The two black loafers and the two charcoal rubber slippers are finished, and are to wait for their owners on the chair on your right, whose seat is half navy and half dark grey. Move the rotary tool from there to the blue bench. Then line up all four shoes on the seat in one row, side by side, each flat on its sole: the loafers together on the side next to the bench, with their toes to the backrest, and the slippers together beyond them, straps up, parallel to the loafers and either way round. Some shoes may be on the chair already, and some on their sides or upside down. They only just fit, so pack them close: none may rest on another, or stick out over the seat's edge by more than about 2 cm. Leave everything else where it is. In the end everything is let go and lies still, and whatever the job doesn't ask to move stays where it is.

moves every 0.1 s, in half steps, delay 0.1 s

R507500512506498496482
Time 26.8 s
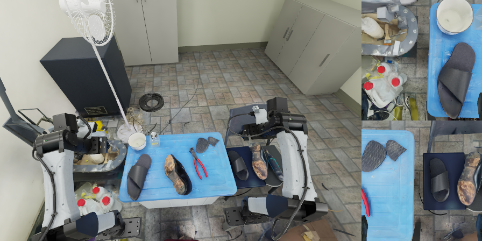C550 R580650356494588546599502510098 L404649338494588546599501511098

R515502525510494495482
R540528530511496491490
R564550530509500488500
R585578525503502488500
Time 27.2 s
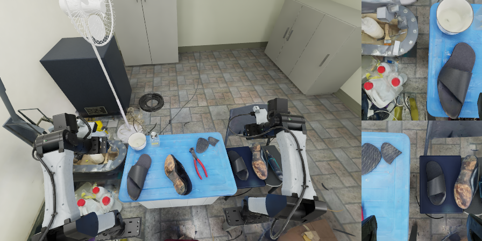C550 R586656359497588547600499508081 L404649338494588546599501511098

R595584524503502488500
R599588526503500488500
R600594530503498490500
R600602532500496492500
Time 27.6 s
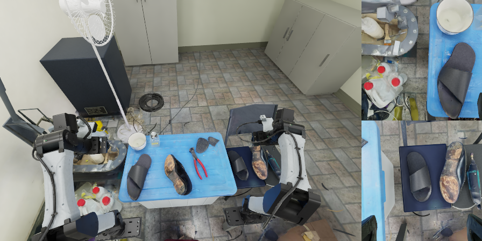C550 R602673359504590542600494502081 L404649338494588546599501511098

R600606530498494492500
R600604530498492494500
R599604528498490494500
R599606526498490496500
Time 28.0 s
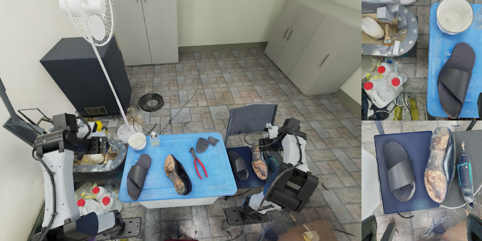C550 R619692361507593536600493500081 L404649338494588546599501511098

R595610522496488498500
R593610519496486500500
R591612517496484502500
R593608517496482504500
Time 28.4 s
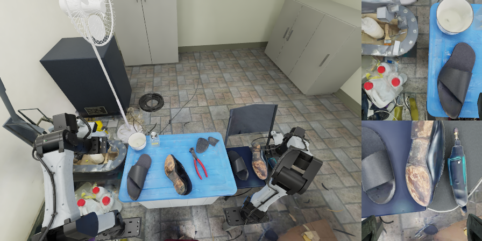C550 R634713361504596529600495502081 L404649338494588546599501511098

R595600522498482504500
R595598524500482504500
R589602519498482506500
R581598517498482508500
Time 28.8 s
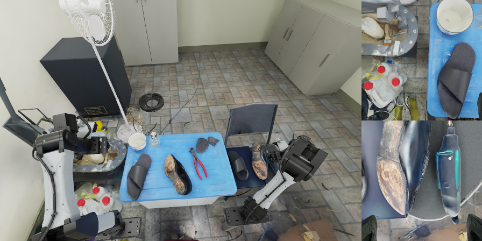C550 R650732362501597525600497507081 L404649338494588546599501511098

R575592512497484510500
R563574512502488508500
R553562511502492508500
R524536507502494508500
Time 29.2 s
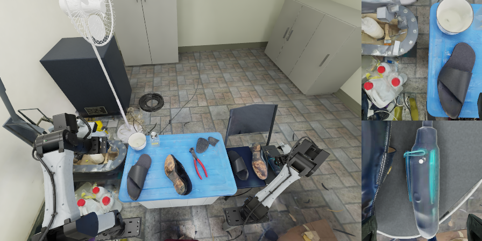C550 R664746365500597524599497511081 L404649338494588546599501511098

R502518504502494508500
R486506501501494510500
R484504501501496510500
R486504501499496510500
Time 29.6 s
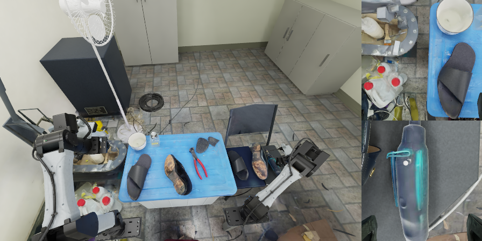C550 R666748365500597524599497512081 L404649338494588546599501511098

R486504499499496510500
R488506499500498508500
R488508497500498508500
R490508495
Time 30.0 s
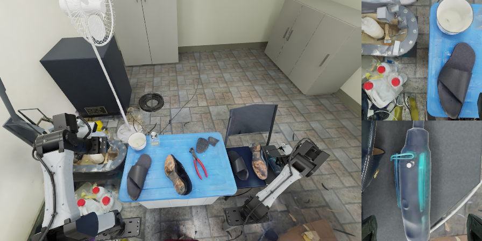C550 R665748366497597525599500514081 L404649338494588546599501511098

R496504496
hold
R504498500
R504498500
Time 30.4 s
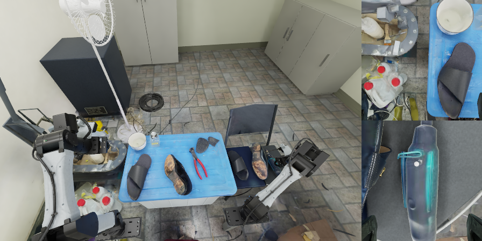C550 R664749365494597524599502514081 L404649338494588546599501511098

R504498500
R504498502
R504498502
R504498502
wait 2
R508504506502500496500
R513510511504500494500
R515528513506500494500
R517546515506500494500
R512570509
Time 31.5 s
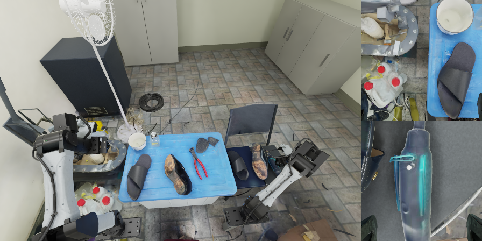C550 R666751367497596526599499514081 L404649338494588546599501511098

R506582504502500500500
R502574502
R500560504502500500500
R500542504502500500500
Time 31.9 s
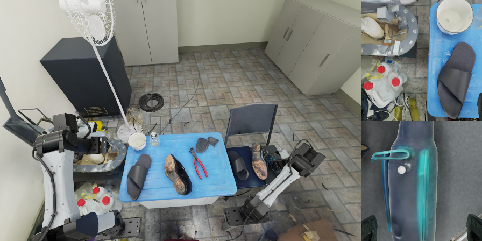C550 R665764366495597525599502514081 L404649338494588546599501511098

R502532506
R502520506
R500510504
R498504504
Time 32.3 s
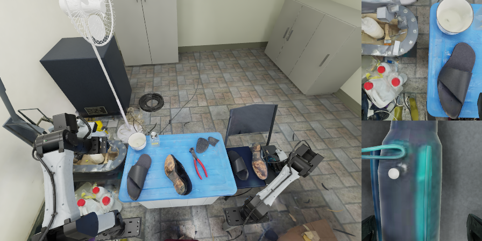C550 R666768366496597526599501514081 L404649338494588546599501511098

R498502504
R498502502
R496504502
R496504502
R496504500
R496504500
R494504498
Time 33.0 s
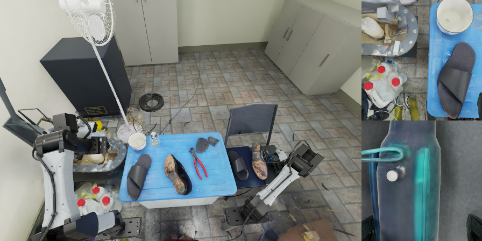C550 R666768367496596527599500514081 L404649338494588546599501511098

R496504498
R496504498
R496504498
R496502498498500502494
R498500498498500502494
R500500500498500500488
R500498500500500500488
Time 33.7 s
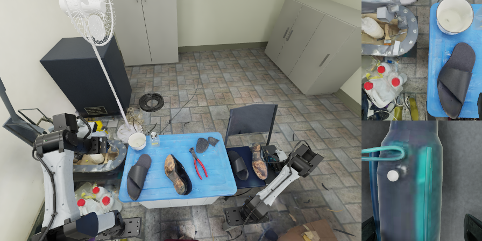C550 R666768366496596526599501514072 L404649338494588546599501511098

R502498500500500500488
R502498500500500500488
R500498500500500500488
R500498500500500500488
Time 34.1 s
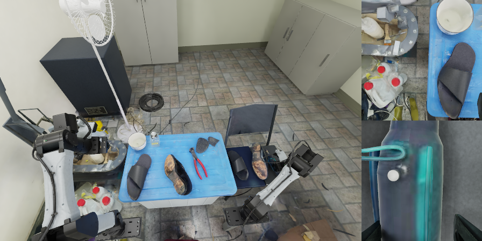C550 R666768366495596526599501514053 L404649338494588546599501511098

R502498500500500500488
R502498500500500500488
R502498500500500500494
R502498502500500500494
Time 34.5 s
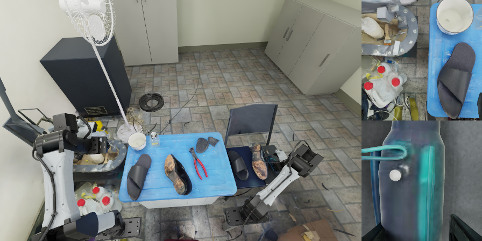C550 R666768366495596526599501514050 L404649338494588546599501511098

R502498502500500500494
R502498502500500500504
hold
hold
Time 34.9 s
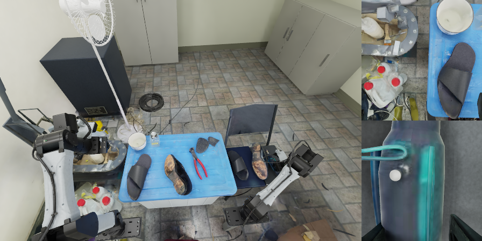C550 R666768366495596526599502514050 L404649338494588546599501511098

R498492498498500500500
R492484494496500504500
R490464491
R489446489496500506500
R496418494496508502500
R504390500498518498500
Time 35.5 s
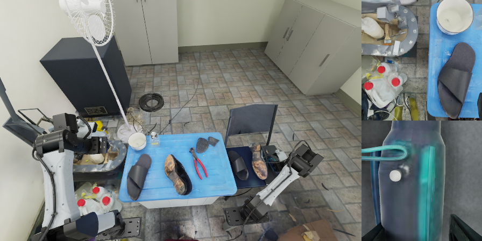C550 R664768365492597524599504514050 L404649338494588546599501511098

R484364499498528494500
R470344502501538490500
R438334502501542488500
R418338505499544490500
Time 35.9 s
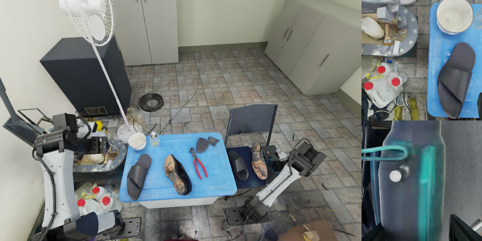C550 R656755360493598518600508498050 L404649338494588546599501511098

R396352500498546492500
R386368493498548492500
R379382481496548492500
R375392475497548490500
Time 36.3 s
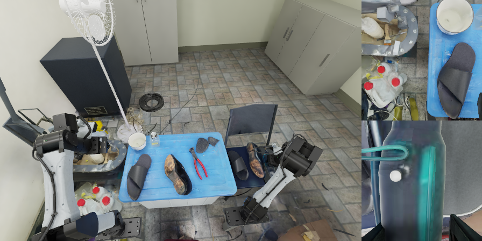C550 R635737358496599513598507480050 L404649338494588546599501511098

R378400471497546488500
R376406471499544486500
R378412469501538486500
R376418465501534484500
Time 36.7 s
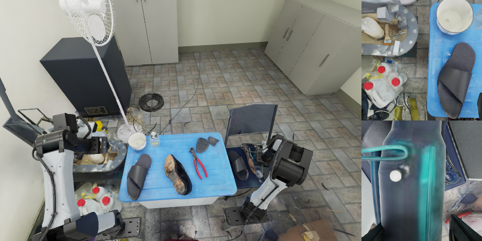C550 R611725353500600509594503466050 L404649338494588546599501511098

R378422465505530484500
R378426463507526484500
R382428467511522485500
R386428469515518485500
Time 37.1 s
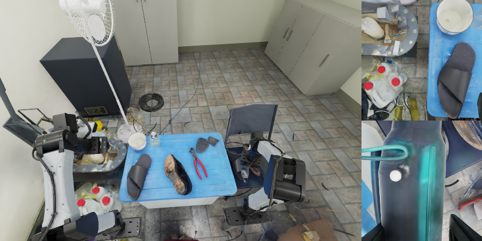C550 R587715348504600508593499462050 L404649338494588546599501511098

R383432479521512487500
R382434489527508490500
R383452509534498496500
R384464533544488503500
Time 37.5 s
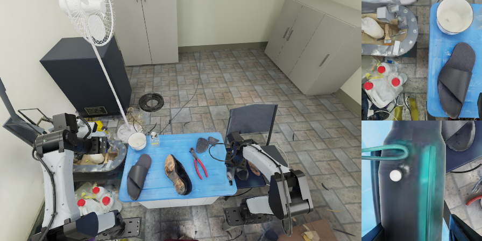C550 R566709343506599512595498468050 L404649338494588546599501511098

R432498538538496502500
R476528535530504500500
R511544525520510497500
R519546517514510493500
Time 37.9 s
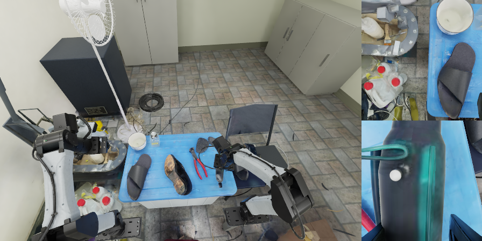C550 R554714342503598518597501475050 L404649338494588546599501511098

R515532521514508493500
R513522525516506495500
R510508527518506495500
R511504519514504497500
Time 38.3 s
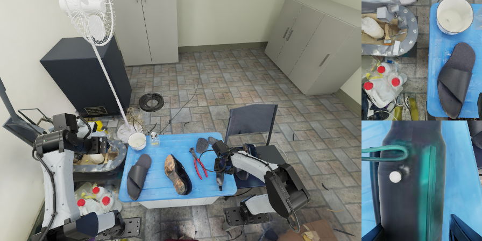C550 R555719342505598519597500474050 L404649338494588546599501511098

R511500513510504497500
R511500511510504497500
R511500511510504495500
R511500511510504495500
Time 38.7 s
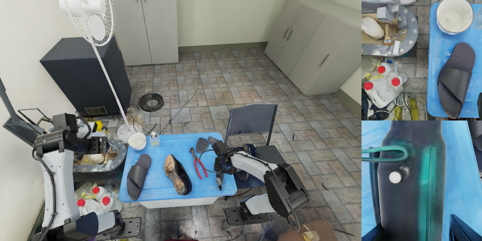C550 R555720343505598520596500474050 L404649338494588546599501511098

R510498509508504496500
R510496507506504496500
R508496506506504496500
R508496506506502496500
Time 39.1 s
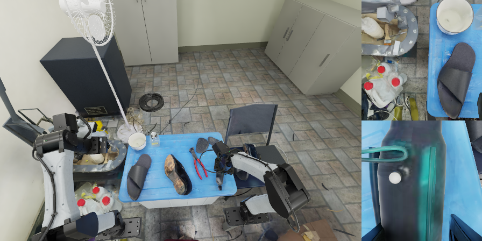C550 R556720343506598521596500472050 L404649338494588546599501511098

R506496506504500496500
R506498506
R506498506
R506498506
